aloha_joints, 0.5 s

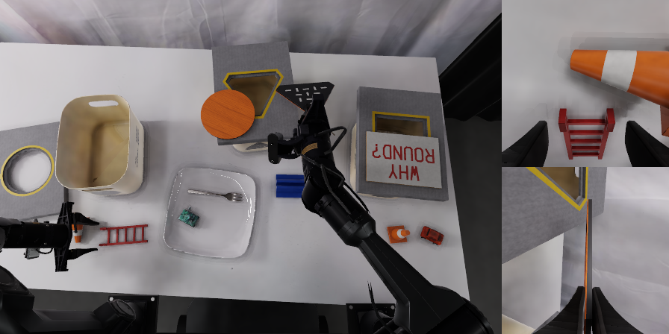R joints 28 99 -75 -68 33 -10, 460 -110 249, 89 -1 -46, 46 5 89, 5. L joints 50 107 -51 -24 64 -28, 188 427 36, 5 -47 -88, 99 11 0, 60. Camera 148 3 859, 29 2 -96, 4 -100 -1
[0.879, 1.863, -0.884, -0.410, 1.112, -0.480, 0.60, 0.489, 1.724, -1.305, -1.179, 0.583, -0.179, 0.05]

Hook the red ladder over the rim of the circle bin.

[0.868, 1.915, -0.850, -0.450, 1.053, -0.448, 0.60, 0.489, 1.724, -1.305, -1.179, 0.583, -0.179, 0.00]
